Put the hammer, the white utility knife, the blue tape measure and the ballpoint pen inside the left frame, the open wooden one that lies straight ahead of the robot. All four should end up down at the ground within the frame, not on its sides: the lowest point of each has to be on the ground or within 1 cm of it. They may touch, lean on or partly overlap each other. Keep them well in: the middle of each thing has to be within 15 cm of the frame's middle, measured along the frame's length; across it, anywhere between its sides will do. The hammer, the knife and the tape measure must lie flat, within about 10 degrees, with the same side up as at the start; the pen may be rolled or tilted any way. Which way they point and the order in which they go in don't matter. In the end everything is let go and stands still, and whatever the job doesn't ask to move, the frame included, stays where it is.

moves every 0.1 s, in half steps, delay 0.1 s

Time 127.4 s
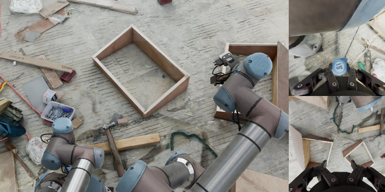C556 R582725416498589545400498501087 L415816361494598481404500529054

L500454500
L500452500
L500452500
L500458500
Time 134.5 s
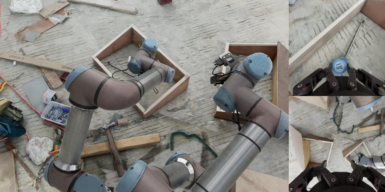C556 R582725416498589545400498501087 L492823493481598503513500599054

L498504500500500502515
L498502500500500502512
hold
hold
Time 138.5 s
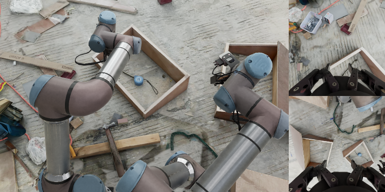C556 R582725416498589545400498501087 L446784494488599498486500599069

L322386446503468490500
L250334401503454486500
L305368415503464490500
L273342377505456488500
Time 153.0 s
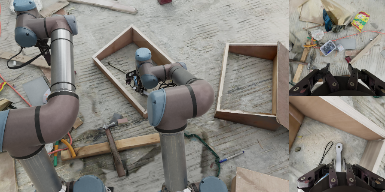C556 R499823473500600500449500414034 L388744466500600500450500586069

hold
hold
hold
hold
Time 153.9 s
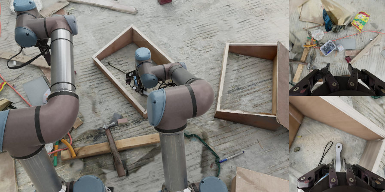C556 R499823473500600499449499414034 L388744466500600500450500586069

R500454500
R500450500
R500448500502500500505
R500446500502500500505
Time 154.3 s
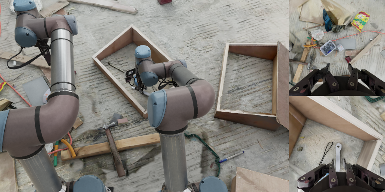C556 R499818473500600499449499414034 L388744466500600500450500586069

R500446502502500500505
R500446502502500500505
R500446502
R500446502
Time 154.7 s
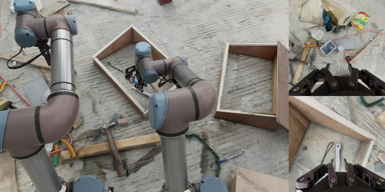C556 R499812473500600499449499414039 L388744466500600500450500586069

R502446500
R502458500
R502458500500500500505
R502456500500500500505
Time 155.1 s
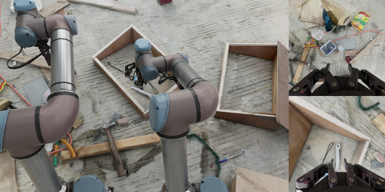C556 R498807473500600500449500414039 L388744466500600500450500586069

R502452502500500500505
R502450502500500500505
R502448502
R502448502
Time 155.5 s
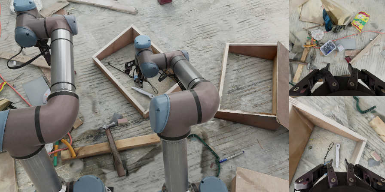C556 R498802473500600499449499414044 L388744466500600500450500586069

R502446500
R502458500
R502468500
R502480502
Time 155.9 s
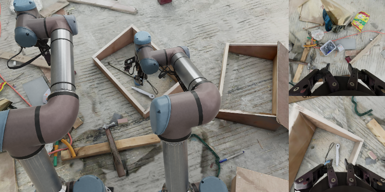C556 R498796473500600499449499414044 L388744466500600500450500586069

R500488502
R500492502
R502494502
R502496500
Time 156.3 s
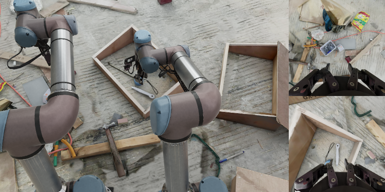C556 R498795473500600499449499414044 L388744466500600500450500586069

R502496500
R502496500
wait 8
R512500501500504500500
R544494498500514500500
R597488495500528500500
R660480486500548500500
R722476469500566500500
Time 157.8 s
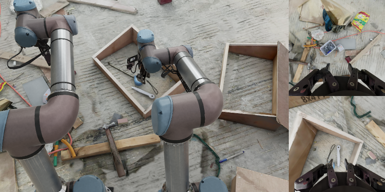C556 R504794473500600500445500417044 L388744466500600500450500586069

R777474445500584500500
R726480450500570500500
R751482420500582500500
R770486388500594500500
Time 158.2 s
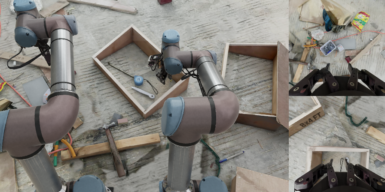C556 R532791468500600500423500436044 L388744466500600500450500586069

R716490403500578500500
R738494365500594500500
R669498394500570500500
R691506354500586500500
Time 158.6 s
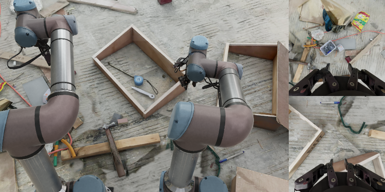C556 R561789456500600500406500467044 L388744466500600500450500586069

R701514315500602500500
R662514343500584500500
R661526309500600500500
R647538287500608500500
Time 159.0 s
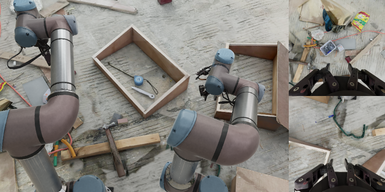C556 R584790437500600500400500504044 L388744466500600500450500586069

R609534326500588500500
R597544307500598500500
R578554301500602500500
R563566291500610500500
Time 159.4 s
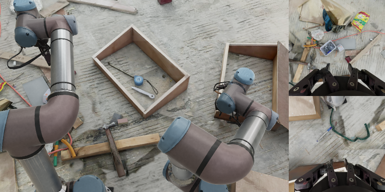C556 R600794414500600500410500543044 L388744466500600500450500586069

R544574293500610500500
R526578312500604500500
R510574340500592500500
R500564375500576500500
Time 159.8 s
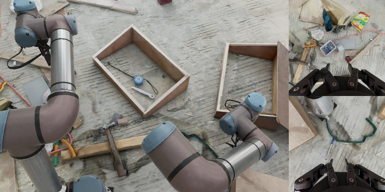C556 R606802390500600500437500578044 L388744466500600500450500586069

R496548413500556500500
R495532445500536500500
R497520470500520500500
R497510486500510502500
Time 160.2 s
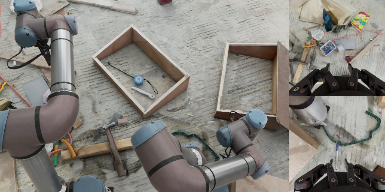C556 R606808377500600500459500591044 L388744466500600500450500586069

R499506494
hold
hold
hold
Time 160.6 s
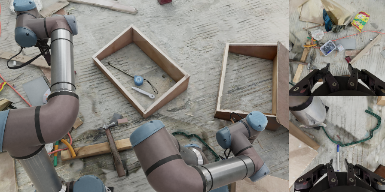C556 R606809376500600500462500593044 L388744466500600500450500586069

hold
R500512500
R500524500
R502534500
R502542500
R502542500
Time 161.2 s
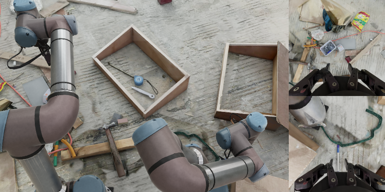C556 R606812376499600500462500593044 L388744466500600500450500586069

R504544502
R504544502
R504546502
R504548502
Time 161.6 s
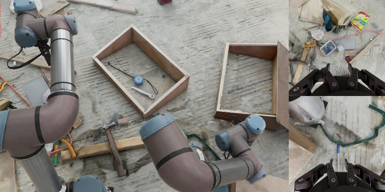C556 R607817376499600500462500593044 L388744466500600500450500586069

R502544502
R502538502
R502532502
R500520500500500498460
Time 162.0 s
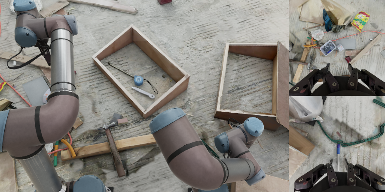C556 R607822376499600500462500593044 L388744466500600500450500586069

R500512500500500498460
R500506500500500498460
hold
R500502500500500500470
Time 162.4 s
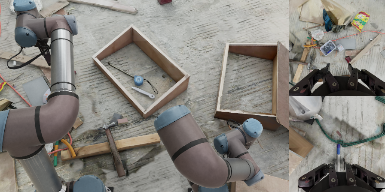C556 R607824376500600500463500593022 L388744466500600500450500586069

R500500500500500500485
R500500500500500500492
R500500500500500500492
R500500500500500500492
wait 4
R508498503
R516496506
R516484506
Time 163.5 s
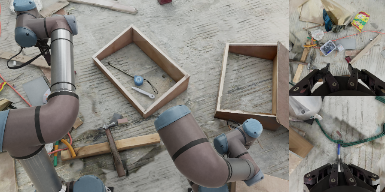C556 R607824376499600500463500593008 L388744466500600500450500586069

R516472506
R510462505
R506454503
R504452502
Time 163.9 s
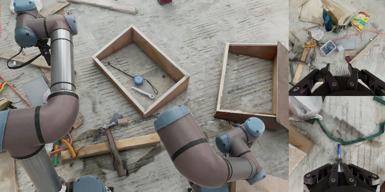C556 R608822377499600500463500593008 L388744466500600500450500586069

R502456502
R502456502
R502454500
R502452500
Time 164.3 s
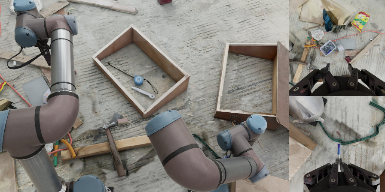C556 R609817377499600500463500593008 L388744466500600500450500586069

R502450500
R502450500
R502456502
R502468502
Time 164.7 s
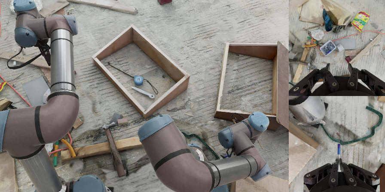C556 R609811377499600500463500593008 L388744466500600500450500586069

R502478502
R502486500
R502492500
R502494500
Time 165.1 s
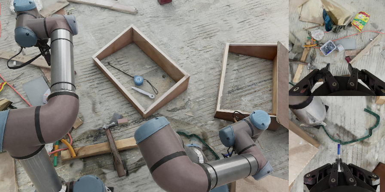C556 R609808377499600500463500593008 L388744466500600500450500586069

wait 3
R503494508500496498492
R508482525500484498492
R515464556500466498492
R519444594500444500492
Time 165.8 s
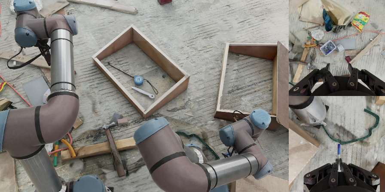C556 R609807378500600500461500592008 L388744466500600500450500586069

R519424638498422500492
R510410686498402500492
R489402734500384500492
R483424693500406500492
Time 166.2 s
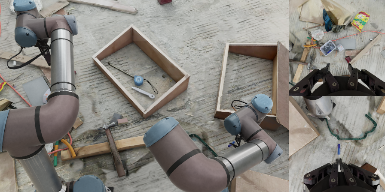C556 R611799393500600500436500577008 L388744466500600500450500586069

R456426725500396500492
R417432755500384500492
R423448708500406500492
R380452739500392500492
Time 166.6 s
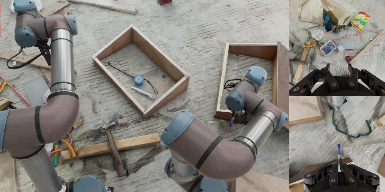C556 R608789420500600500409500541008 L388744466500600500450500586069

R402470677500420500492
R355472709500404500492
R301478732500390500492
R327484690500410500492
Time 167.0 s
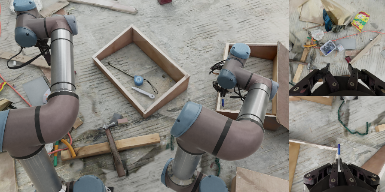C556 R594784445500600500400500503008 L388744466500600500450500586069

R275492701500398500492
R325498642500426500492
R281506647500416498492
R245514642500408498492
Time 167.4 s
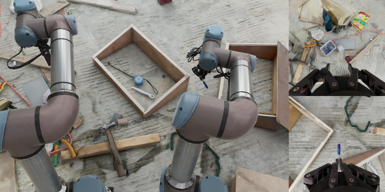C556 R571782469500600500407500464008 L388744466500600500450500586069

R288514610500426498492
R265518602500422500492
R269522582500428500492
R280524567498432500492
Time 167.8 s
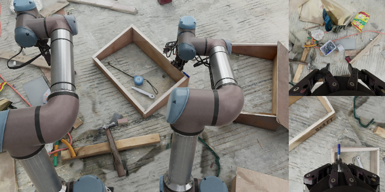C556 R544783484500600500424500435008 L388744466500600500450500586069

R318522549498446500492
R374516530498464500492
R424510515500478500492
R459506506500488500492
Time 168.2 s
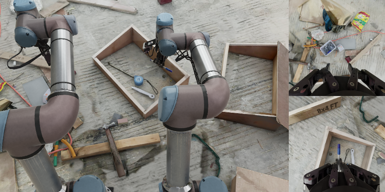C556 R522786490500600500441500419008 L388744466500600500450500586069

R480504502
R490504501
R494504501
R496502502
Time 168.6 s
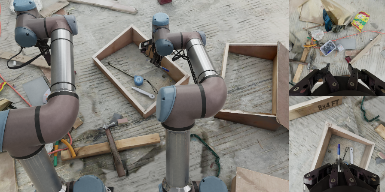C556 R519786491500600500444500417008 L388744466500600500450500586069

hold
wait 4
R500536502
R498612504
R496684498
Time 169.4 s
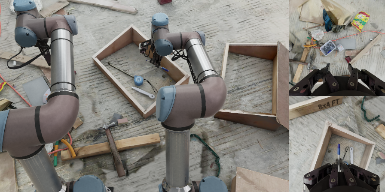C556 R518787491500600500445500417008 L388744466500600500450500586069

R497702494
R497662490
R499608490
R499560492
